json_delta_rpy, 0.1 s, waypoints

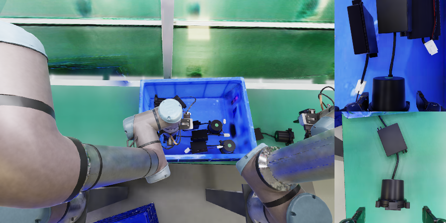R 296 -571 115, 0 1 -100, 100 -7 -1, 88. L 289 -8 58, 0 1 -100, -100 -3 0, 76. Camera 74 -4 901, 37 1 -93, 2 -100 0

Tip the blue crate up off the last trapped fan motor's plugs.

{"right": {"position": {"x": -0.1, "y": -0.6, "z": 0.1}, "rotation": {"roll": 0.0, "pitch": -0.1, "yaw": 0.3}}, "left": {"position": {"x": 0.0, "y": 0.1, "z": 83.1}, "rotation": {"roll": -0.2, "pitch": 0.3, "yaw": -0.8}}}
